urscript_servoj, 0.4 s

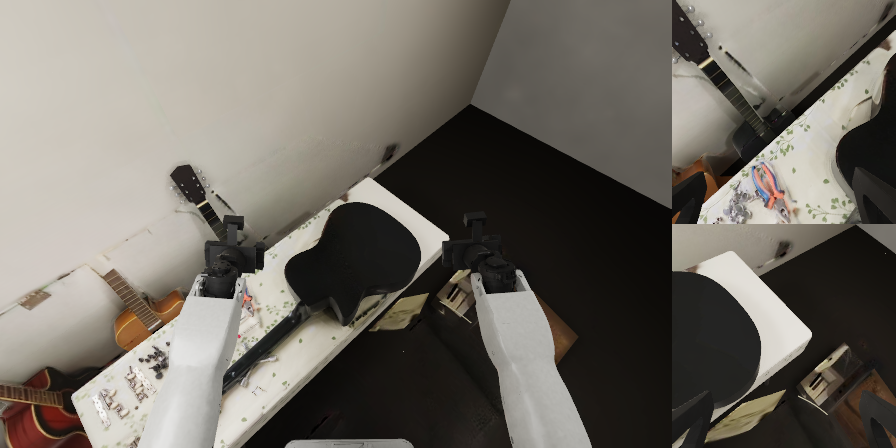R joints 6 -8 0 96 0 -40 1, 595 -280 390, 78 -6 -63, 3 -99 13, 89. L joints -7 12 -2 -97 8 39 -6, 589 297 389, 78 9 -62, 1 -99 -13, 90. Torso joints -30. Base. Camera 157 57 1126, 56 -1 -83, -1 -100 1
servoj([0.0995, -0.1480, 0.0087, 1.6826, -0.0034, -0.6927, 0.0117]) # right
rq_move(2) # right
servoj([-0.1149, 0.2174, -0.0417, -1.6940, 0.1359, 0.6864, -0.0977]) # left
rq_move(1) # left
set_torso([-0.030])
set_base([0.000, 0.000, 0.0000])

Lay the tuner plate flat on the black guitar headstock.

rq_move(2) # left
set_base([0.020, -0.002, -0.0293])
